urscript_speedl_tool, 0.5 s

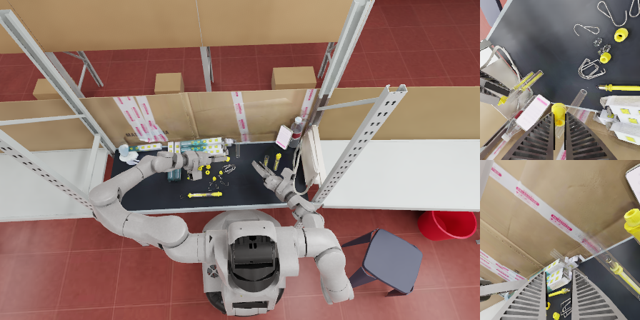R 89 1293 654, -57 22 79, 65 71 27, 37. L -83 1302 695, 71 59 38, -70 55 46, 15. Camera 1453, 0 89 46, 100 0 0

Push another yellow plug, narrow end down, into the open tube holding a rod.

speedl(in_tool([0.004, -0.074, 0.024, 0.32, 0.07, 0.61]), a=5) # right
rq_move(173) # right
speedl(in_tool([-0.033, -0.072, -0.029, 0.33, -0.38, -0.52]), a=5) # left
rq_move(234) # left
